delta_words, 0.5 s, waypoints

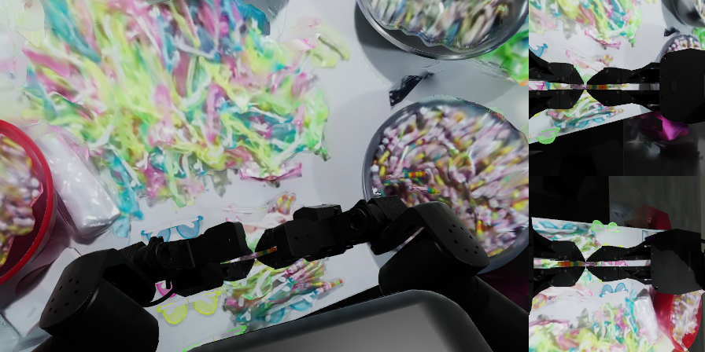R 3 816 58, -58 80 -16, -26 1 97, 9. L -36 821 48, 46 88 12, 26 0 -97, 9. Camera 959, 0 97 23, 100 0 0

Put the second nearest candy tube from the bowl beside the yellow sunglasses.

R right 192 up 6 away 36 ccw 7 open 18 L left 166 down 33 near 93 tipleft 1 close 6
